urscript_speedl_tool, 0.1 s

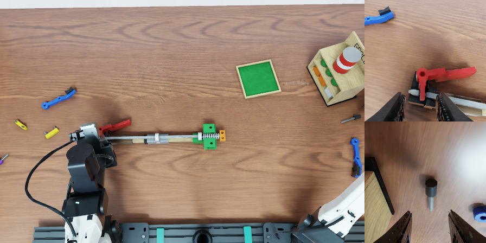R 511 846 323, -28 96 1, 30 10 -95, 33. L -265 805 232, -18 58 79, 98 1 21, 25. Camera 905, -3 94 33, 100 4 0

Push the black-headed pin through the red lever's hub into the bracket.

speedl(in_tool([0.000, 0.000, 0.000, 0.00, 0.00, 0.00]), a=5) # right
rq_move(166) # right
speedl(in_tool([0.000, 0.000, 0.000, 0.00, 0.00, 0.00]), a=5) # left
rq_move(185) # left
